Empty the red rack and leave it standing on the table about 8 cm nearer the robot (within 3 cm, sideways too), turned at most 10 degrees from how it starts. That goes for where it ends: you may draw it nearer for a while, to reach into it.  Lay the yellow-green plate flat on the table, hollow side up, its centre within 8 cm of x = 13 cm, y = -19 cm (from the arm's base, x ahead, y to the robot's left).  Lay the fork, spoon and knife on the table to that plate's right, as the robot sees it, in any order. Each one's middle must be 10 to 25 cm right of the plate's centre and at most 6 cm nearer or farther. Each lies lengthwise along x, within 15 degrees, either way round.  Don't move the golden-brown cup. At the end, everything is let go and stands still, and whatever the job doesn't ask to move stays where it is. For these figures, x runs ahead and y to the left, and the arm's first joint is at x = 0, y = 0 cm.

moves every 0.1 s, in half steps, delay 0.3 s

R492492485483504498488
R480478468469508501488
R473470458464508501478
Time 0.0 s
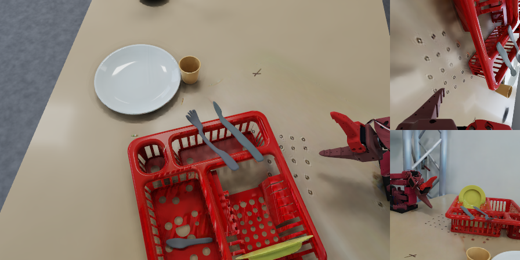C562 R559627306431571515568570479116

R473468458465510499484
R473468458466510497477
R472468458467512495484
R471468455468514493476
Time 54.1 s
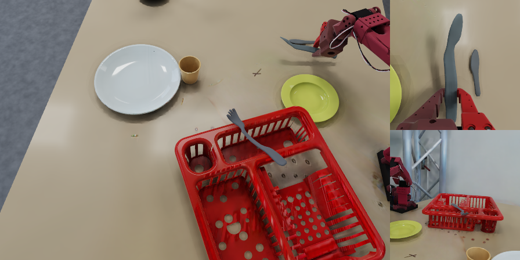C562 R573634374488593535483533407015

R509506513503498499490
R505510507
R505512503499498497490
R505516503
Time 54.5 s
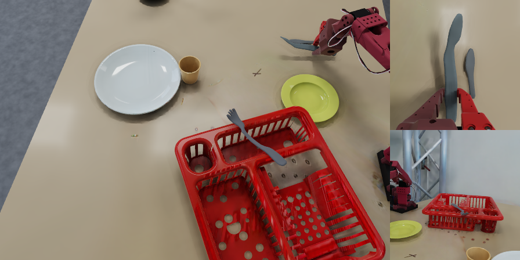C562 R575636377489593536486534407015

R504512502
R503502504502500501514
R506502501500500500511
R505500503500500500509
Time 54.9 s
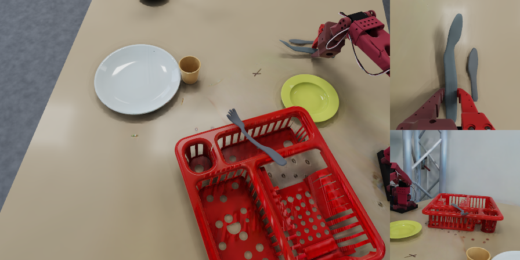C562 R575639377489593535487534407015

R504500502
R504498502
R504498502
hold
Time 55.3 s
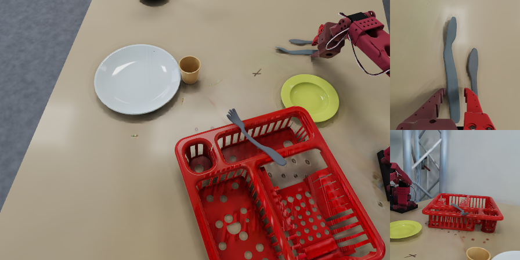C562 R575639378489593535487534407024

hold
hold
hold
hold
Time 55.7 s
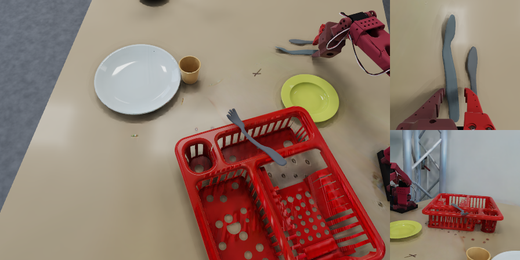C562 R575639378489593536487534407024

hold
R500486496
R502472492
R499456479501502503500
R494450466498504504500
R478462454497508507500
R463480442493512510500
R457492437490510511500
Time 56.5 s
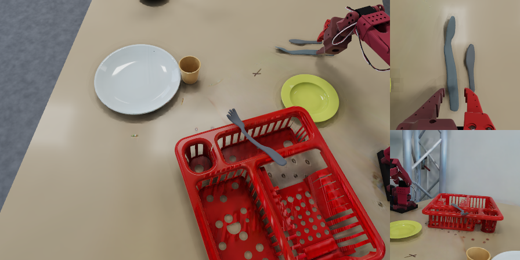C562 R576633375490593536486534407024

R457488442492512512500
R457488442492512512500
R457488442492512512500
R459488443490512511500
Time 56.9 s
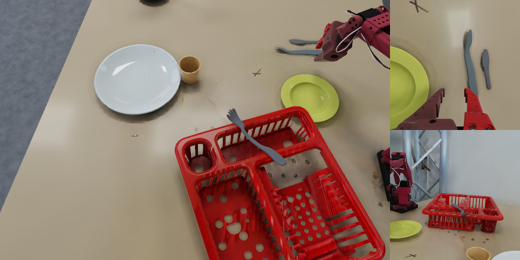C562 R570628364487594531476527407024

R459490443490512511500
R459490438489512510500
R460490436487512509500
R461490439488512507500
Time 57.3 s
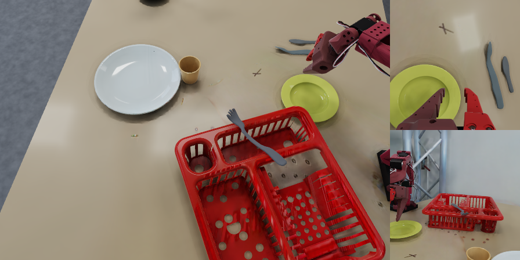C562 R561626353482594528465520409024

R461492439486512506500
R461490439486512506500
R461488439488512507500
R459486443488512507500
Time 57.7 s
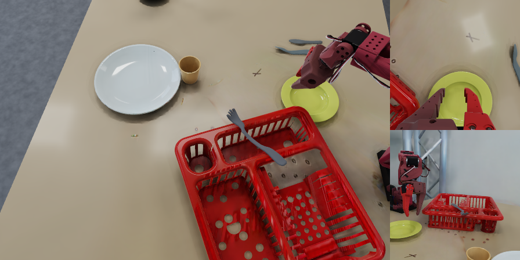C562 R553624341479595521455510411024

R460486441488512506500
R458488440488514506500
R459494438486514502500
R475496464493506501500
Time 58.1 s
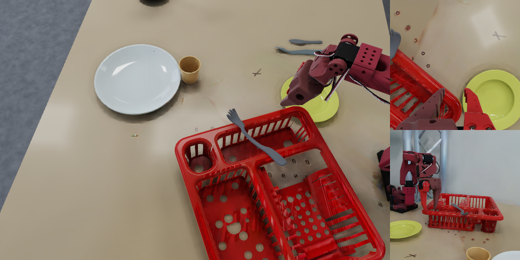C562 R545621329476596515446500416024

R479496470495506502500
R477494465491510500500
R474496461491508500500
R484498477496504500500
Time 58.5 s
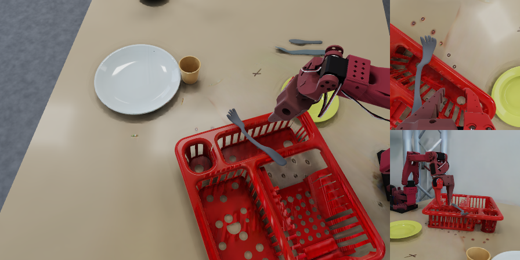C562 R539619320475596510440493421024

R487500481496504500500
R486500478496506500500
R487502476496504500500
R491502482
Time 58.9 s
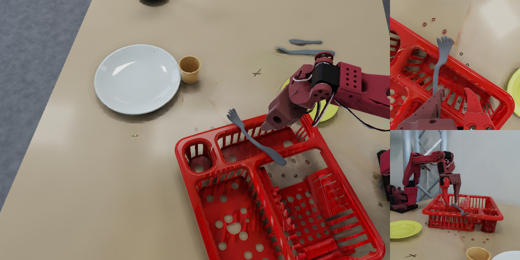C562 R535618315475597508436490424024

R493500483496504498500
R492500485
R490502484497504501500
R492502485
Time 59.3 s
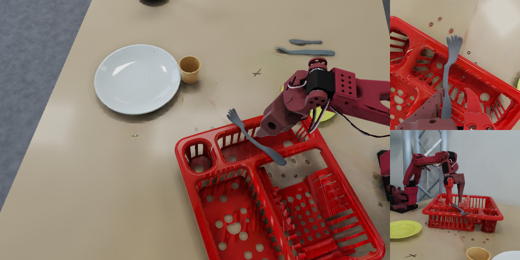C562 R533618312475597506434488426024

R494500488
R497500492
R498502495
R500502496
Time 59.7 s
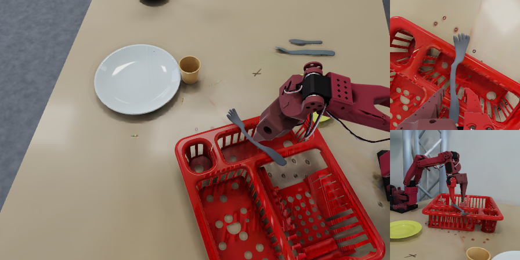C562 R531618309475597505432487427024

hold
hold
hold
hold
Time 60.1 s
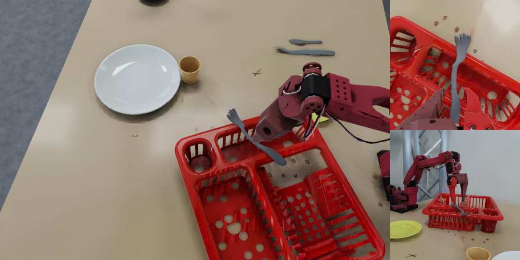C562 R531618309475597505432487428024

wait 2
R500514500498502495500
R502528501499502488500
R504534502498500486500
R502528501498500490500
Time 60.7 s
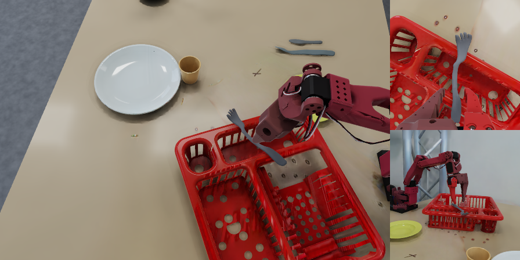C562 R531619309476597505432487428024

R502524501499500493500
R500524500499500493500
R499516502500500496475
R499508502501500498475
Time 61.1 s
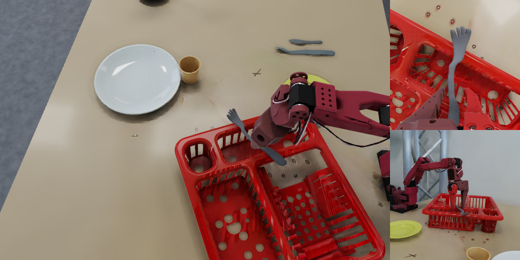C562 R532624309484599504431492429024

R497498501501500503485
R497498501501500503494
R497500501499500502494
R499500502500500500494
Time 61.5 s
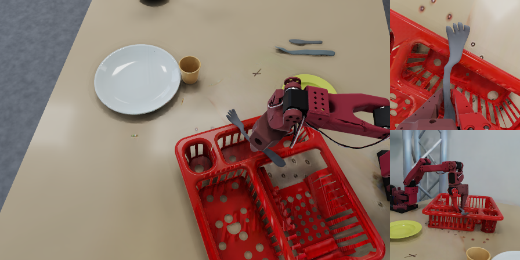C562 R532627309488599503430494429007

R497488501500500504494
R497478501501500507494
R497460501501500512494
R497444501503500517494
R499462502503500512494
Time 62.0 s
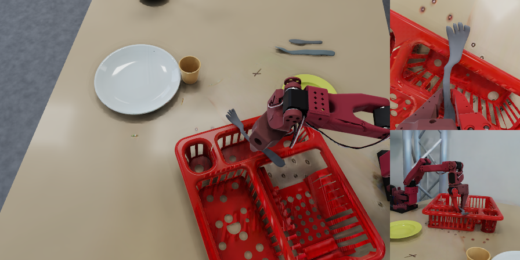C562 R532627309487599503430493429007

R502486501
hold
hold
hold
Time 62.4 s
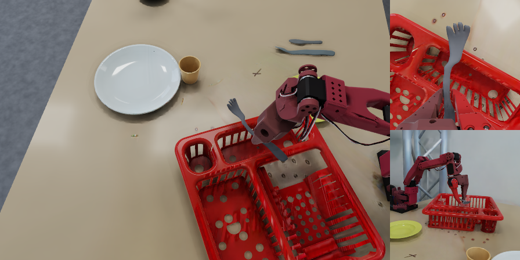C562 R531619309478597505431488428007

hold
R517502524505492498494
R532504549510482498494
R541506562512480497494
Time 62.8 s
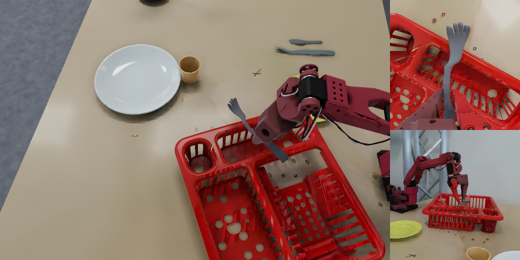C562 R531619309478597505431488428007

R541506562511482496494
R540506559512482494494
R540506559512482494494
R542506560512482494494
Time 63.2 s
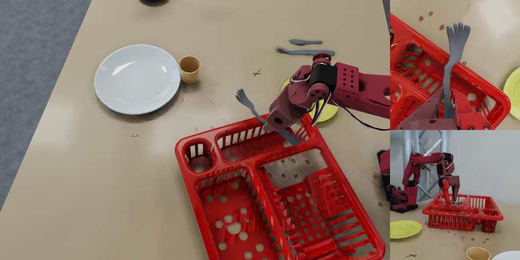C562 R538620317480598508441494420007

R541506562512482494494
R539508561512482494494
R540512559510482494494
R540516559509482491494
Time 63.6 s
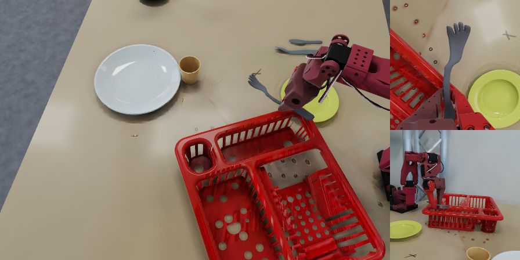C562 R546621329482598512454502411007

R539522557509482491494
R539524557509484491494
R542528556505484489494
R541528557505484489494
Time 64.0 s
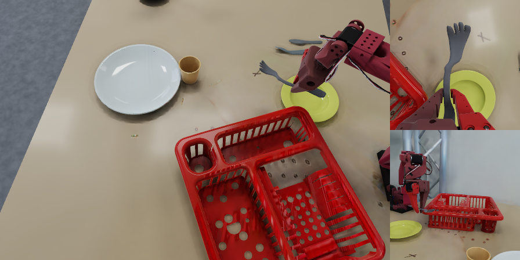C562 R553623341483597517468511406007

R539524558506482492494
R538520560508482493494
R538522560506484492494
R536522555506484492494
